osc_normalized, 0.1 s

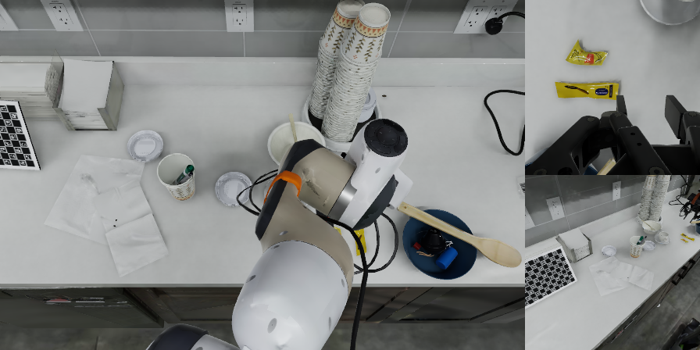R 539 -276 154, 15 -2 -99, 98 15 14, 40. Camera 122 -73 1075, 46 -1 -89, 0 -100 1

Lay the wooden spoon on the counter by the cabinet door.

[-0.017, -0.081, -0.001, 0.007, 0.015, -0.055, 0.09]
